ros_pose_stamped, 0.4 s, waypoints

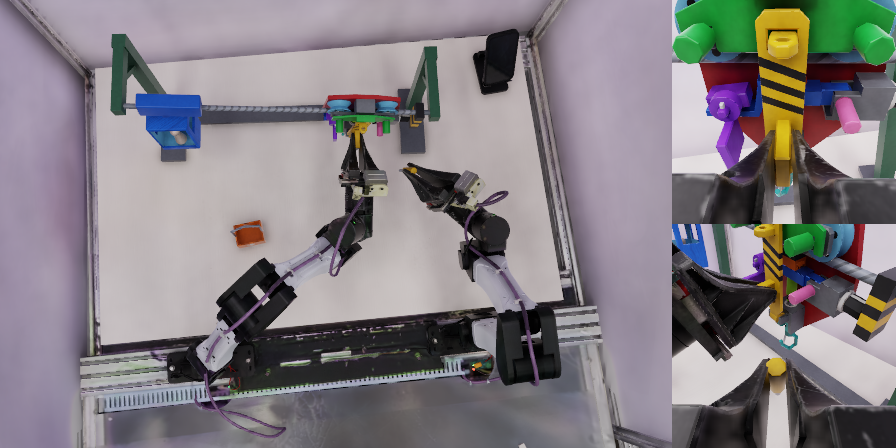R 348 -172 267, 67 70 26, 72 -69 1, 13. L 421 -69 275, 93 -10 36, -6 -99 -13, 10. Camera 40 21 1391, 19 -3 -98, -10 -99 1
right_pose: {position: {x: 0.3476, y: -0.1719, z: 0.2674}, orientation: {x: -0.557, y: -0.241, z: -0.732, w: 0.308}}
right_gripper: {position: 0.0126}
left_pose: {position: {x: 0.4214, y: -0.0686, z: 0.2754}, orientation: {x: -0.563, y: 0.071, z: -0.823, w: 0.013}}
left_gripper: {position: 0.0096}

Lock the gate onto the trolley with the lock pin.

right_pose: {position: {x: 0.3422, y: -0.1648, z: 0.3065}, orientation: {x: -0.558, y: -0.241, z: -0.730, w: 0.312}}
right_gripper: {position: 0.0000}
left_pose: {position: {x: 0.4214, y: -0.0677, z: 0.2751}, orientation: {x: -0.563, y: 0.068, z: -0.824, w: 0.014}}
left_gripper: {position: 0.0036}
